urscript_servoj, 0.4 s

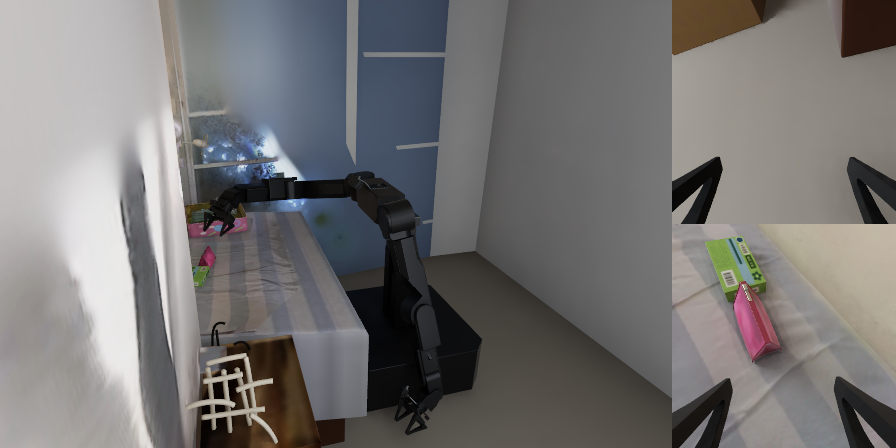R joints -81 33 72 -54 -72 35 44, 779 -178 112, 51 54 -67, 79 -60 12, 79. L joints -8 -19 7 1 -4 0 59, 156 455 -492, 79 20 -58, 0 -95 -32, 99. Torso joints 253. Base. Camera 717 1547 796, -25 -90 -37, -96 26 0
servoj([-1.4154, 0.5786, 1.2591, -0.9381, -1.2501, 0.6022, 0.7756]) # right
rq_move(53) # right
servoj([-0.1458, -0.3314, 0.1222, 0.0101, -0.0747, -0.0065, 1.0364]) # left
rq_move(2) # left
set_torso([0.253])
set_base([0.000, 0.000, 0.0000])

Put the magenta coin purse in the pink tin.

servoj([-1.4105, 0.5343, 1.2297, -0.9146, -1.2417, 0.6309, 0.7896]) # right
rq_move(51) # right
set_base([0.000, 0.000, 0.0003])
